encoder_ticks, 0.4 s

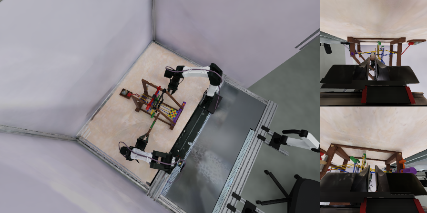R joints 15 99 74 -59 -18 95, 300 -131 113, 0 35 -94, -98 -18 -7, 15. L joints 20 100 61 -65 43 -69, 270 257 107, 6 -70 -72, 100 8 0, 16. Camera 128 300 1298, 15 -24 -96, -84 -54 1
2220,3171,2884,1378,1840,3126,15,2274,3188,2737,1311,2539,1264,16

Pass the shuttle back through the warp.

2242,3169,2897,1368,1861,3184,33,2258,3175,2726,1324,2545,1242,0
